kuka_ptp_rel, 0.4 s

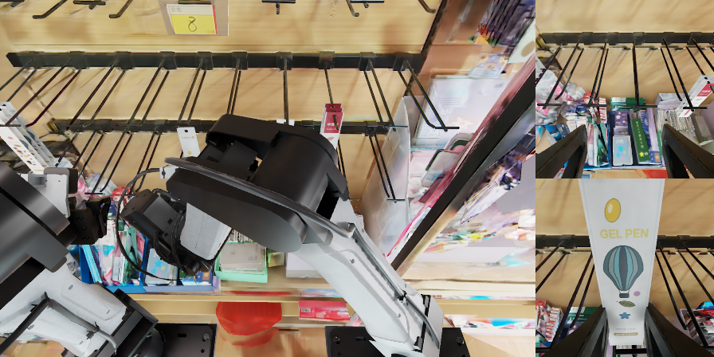R joints 65 131 58 38 61 31, 319 158 523, 96 0 -28, 1 -100 3, 32. L joints 59 82 13 24 49 37, 240 348 557, 89 2 -46, 2 -100 0, 63. Camera -82 -1 1051, 61 2 -79, 2 -100 -1

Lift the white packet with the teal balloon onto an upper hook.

R: PTP_REL {A1 -0.43, A2 -0.18, A3 0.04, A4 -0.14, A5 -0.32, A6 -0.19}
R: GRIP(0.0)
L: GRIP(62.1)
